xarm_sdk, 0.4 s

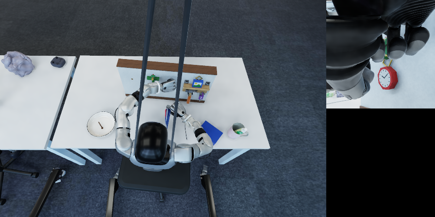R 321 -50 119, 5 87 -50, 44 43 79, 16, tips -41 78 127, -38 108 127, -32 75 77, -47 78 73, -57 81 60. L 443 -46 216, 70 0 -71, 0 -100 0, 37, tips 12 73 133, 10 123 131, 14 81 76, 29 84 75, 42 84 66. Camera -196 -47 1057, 48 3 -88, 9 -100 2
right.set_servo_cartesian([321.4, -49.8, 118.6, 122.2, -21.1, 164.0])
right.set_gripper_position(165)
right.move_thumb(-41.0, 78.2, 126.9)
right.move_index(-38.4, 107.8, 127.0)
right.move_middle(-32.5, 75.1, 77.3)
right.move_ring(-47.2, 78.0, 73.1)
right.move_little(-57.1, 80.8, 60.0)
left.set_servo_cartesian([442.5, -45.6, 216.1, -179.8, -44.8, 0.0])
left.set_gripper_position(372)
left.move_thumb(12.1, 72.7, 132.9)
left.move_index(10.0, 123.0, 131.1)
left.move_middle(13.9, 81.5, 76.5)
left.move_ring(29.1, 83.9, 74.8)
left.move_little(42.4, 84.5, 66.2)

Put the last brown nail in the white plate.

right.set_servo_cartesian([321.3, -49.7, 118.3, 122.2, -21.0, 164.0])
right.set_gripper_position(0)
right.move_thumb(-40.8, 77.7, 127.3)
right.move_index(-38.4, 107.4, 126.9)
right.move_little(-57.0, 80.8, 59.9)
left.set_servo_cartesian([443.3, -44.2, 213.9, -179.6, -44.8, 0.0])
left.set_gripper_position(0)
left.move_thumb(15.1, 83.3, 128.2)
left.move_index(12.1, 108.6, 127.5)
